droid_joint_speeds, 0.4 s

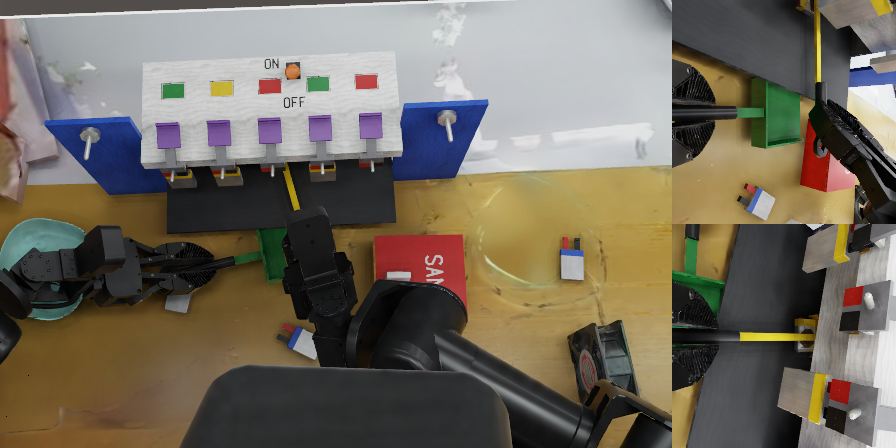R joints -8 -19 56 -106 -49 32 -55, 367 33 92, 68 16 -72, 23 -97 0, 14. L joints -21 52 -63 -68 26 -24 -40, 340 180 48, 15 -81 -57, -98 -18 0, 14. Camera 96 1 1104, 27 -1 -96, -4 -100 0

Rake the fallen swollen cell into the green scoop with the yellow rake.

[0.10, -0.09, 0.04, -0.14, 0.01, -0.02, -0.05, 1.00, 0.00, 0.00, 0.00, 0.00, 0.00, 0.00, 0.00, 1.00]
